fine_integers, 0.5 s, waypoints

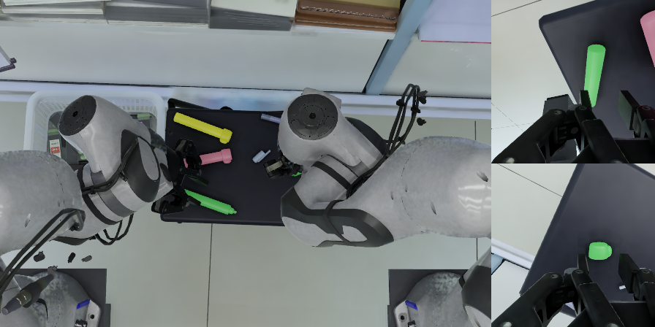R 259 -96 -206, 0 0 -100, -40 92 0, 38. L 212 90 -204, -18 -44 -88, 94 -35 -2, 36. Camera -3 -18 1145, 19 1 -98, 0 -100 -1
25893,-9566,-20624,6353,-30725,2,3819,21164,9010,-20385,23086,16129,-5914,3560

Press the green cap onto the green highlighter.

25893,-9568,-20624,6357,-30724,3,3815,20625,9488,-20109,23125,16107,-5535,3515
